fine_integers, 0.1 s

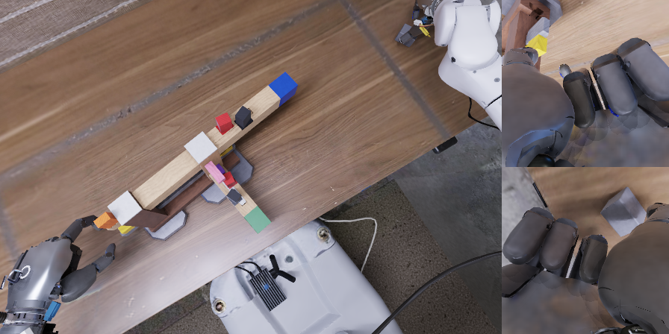R 599 -619 42, 2 -2 -100, -42 91 -3, 65, tips -29 -126 240, -28 -199 240, -4 -138 138, 19 -142 130, 33 -145 124. L 532 239 147, 6 -48 -88, 100 4 5, 33, tips -49 146 229, -47 186 230, -18 138 131, 4 142 127, 22 144 123. Camera 386 2 768, 18 -11 -98, -54 -84 0
59886,-61882,4229,-6714,30581,-408,6490,-2912,-12642,24020,-2772,-19909,23995,-402,-13806,13843,1866,-14186,12997,3250,-14513,12393,53158,23853,14652,18989,19422,-4315,3347,-4945,14555,22921,-4694,18552,22989,-1839,13829,13060,431,14185,12704,2240,14448,12333

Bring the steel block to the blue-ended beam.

59721,-61997,1978,-6611,30644,-323,5582,-2764,-13067,23963,-2614,-19566,23957,-402,-13806,13842,1865,-14187,12996,3249,-14514,12391,53147,23831,14651,18992,19416,-4318,3570,-4935,14577,22914,-4682,18522,22981,-1840,13830,13060,431,14186,12703,2234,14466,12312
